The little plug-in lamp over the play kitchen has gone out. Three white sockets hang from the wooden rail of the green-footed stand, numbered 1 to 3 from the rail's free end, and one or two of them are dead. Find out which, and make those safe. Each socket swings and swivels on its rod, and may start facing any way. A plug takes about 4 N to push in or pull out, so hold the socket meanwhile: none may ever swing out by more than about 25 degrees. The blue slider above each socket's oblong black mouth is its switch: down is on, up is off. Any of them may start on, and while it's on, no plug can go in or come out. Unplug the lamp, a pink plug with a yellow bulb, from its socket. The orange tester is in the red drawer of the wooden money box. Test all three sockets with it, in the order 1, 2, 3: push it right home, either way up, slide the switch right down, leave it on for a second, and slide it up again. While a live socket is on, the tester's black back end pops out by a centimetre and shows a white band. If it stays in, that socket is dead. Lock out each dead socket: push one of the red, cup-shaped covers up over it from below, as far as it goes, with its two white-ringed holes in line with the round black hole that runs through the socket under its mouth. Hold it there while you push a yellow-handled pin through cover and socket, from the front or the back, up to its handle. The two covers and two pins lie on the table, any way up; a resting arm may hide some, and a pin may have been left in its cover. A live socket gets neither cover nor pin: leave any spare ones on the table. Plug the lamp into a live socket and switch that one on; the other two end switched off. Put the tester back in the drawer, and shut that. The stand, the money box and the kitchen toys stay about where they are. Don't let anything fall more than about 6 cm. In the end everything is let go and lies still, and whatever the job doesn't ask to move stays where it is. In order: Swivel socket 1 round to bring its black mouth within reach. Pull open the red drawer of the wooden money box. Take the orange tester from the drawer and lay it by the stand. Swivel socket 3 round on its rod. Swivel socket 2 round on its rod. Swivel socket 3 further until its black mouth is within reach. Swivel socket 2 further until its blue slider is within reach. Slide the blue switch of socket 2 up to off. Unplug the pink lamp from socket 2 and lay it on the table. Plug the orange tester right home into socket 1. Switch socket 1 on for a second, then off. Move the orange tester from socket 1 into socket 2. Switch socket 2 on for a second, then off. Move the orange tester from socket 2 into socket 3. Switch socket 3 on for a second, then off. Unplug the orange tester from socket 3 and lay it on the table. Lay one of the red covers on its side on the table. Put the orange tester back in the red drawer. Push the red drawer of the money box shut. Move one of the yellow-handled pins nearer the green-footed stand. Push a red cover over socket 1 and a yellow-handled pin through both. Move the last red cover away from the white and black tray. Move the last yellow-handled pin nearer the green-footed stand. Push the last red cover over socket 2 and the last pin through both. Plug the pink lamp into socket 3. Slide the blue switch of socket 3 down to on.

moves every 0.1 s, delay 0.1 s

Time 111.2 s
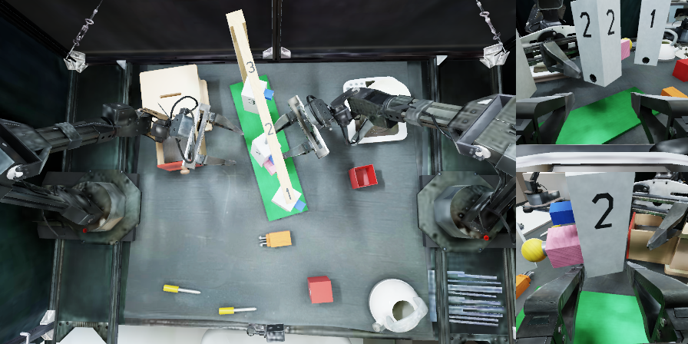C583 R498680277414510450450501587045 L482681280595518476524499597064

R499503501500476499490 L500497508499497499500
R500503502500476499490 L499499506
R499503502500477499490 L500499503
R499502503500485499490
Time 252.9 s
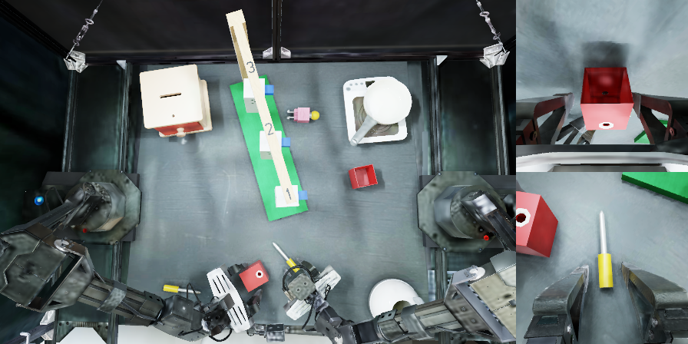C583 R511712208455572552574498567028 L488710200537591522549501413065

R499504498500500500479 L501505505
R500504500501500500486 L501505506
R500503500500500500486 L501504505
R501503499500500499486 L501502503
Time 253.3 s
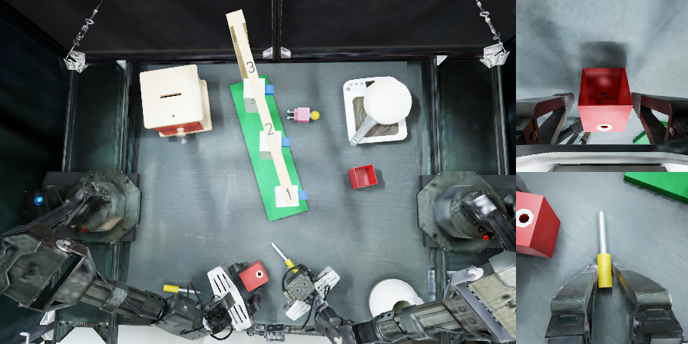C583 R511712208454572552574499567014 L488710201536591522550501413065

R501503499 L500501501500500500473
R501503499 L499500500500500500473
R501503500 L500500500500500500485
R501502499 L500500499500500500490
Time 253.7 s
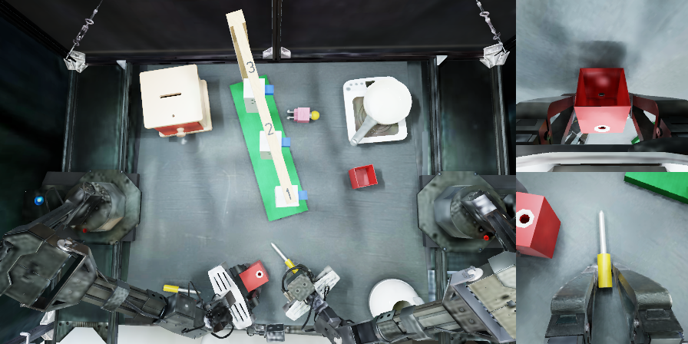C583 R511712208454572552574499567014 L488711201536591522551501414049

R501502500 L500500500500500500490
R501502500 L500500500500500500490
R505489506500495499490
R510477512500490499490
R510472514500490500490
R511469522500489502490 L500494500
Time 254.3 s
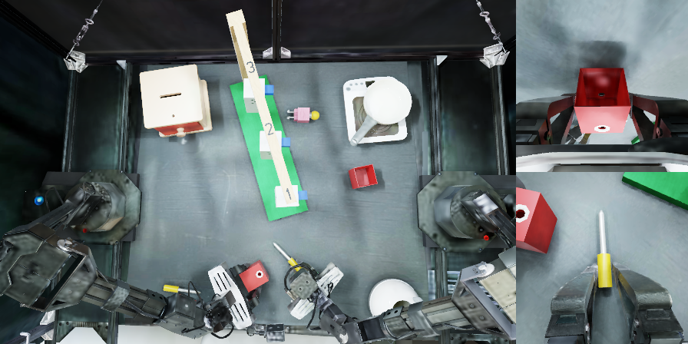C583 R513710209452573549569497572014 L488711201536591522551501414049

R515472528500486502490 L500488500
R515475527500486502490 L500485499
R516477528500486501490 L502483498494497497490
R519478530501485501490 L504483496488495495490
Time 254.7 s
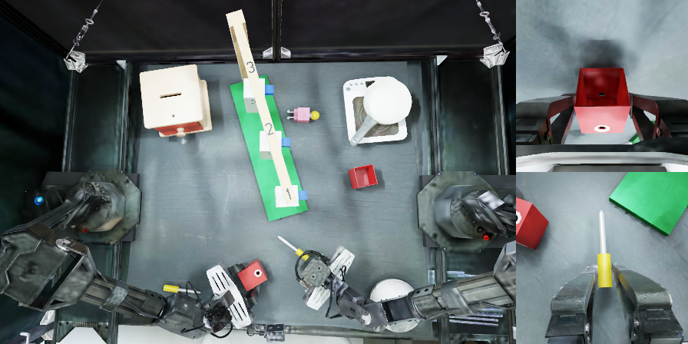C583 R519702218444573538555499583014 L487709202534591523552502414049

R517481528501486501490 L504485497487494494490
R518482529501486501490 L504488501486492495490
R520482530500485501490 L504489503486491495490
R518483528500486501490 L504490504487492495490
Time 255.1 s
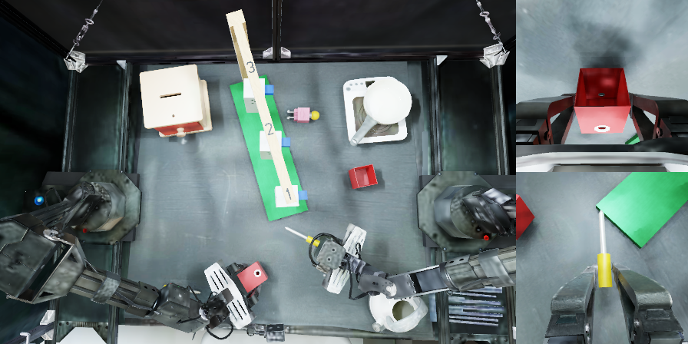C583 R526695227438573527539499592014 L488707202537592512559486420049

R519484529500486501490 L505490506487491495490
R520483529500485501490 L504491506486490495490
R518486525500488501490 L505491506487491495490
R516488523499490501490 L505491507486489495490
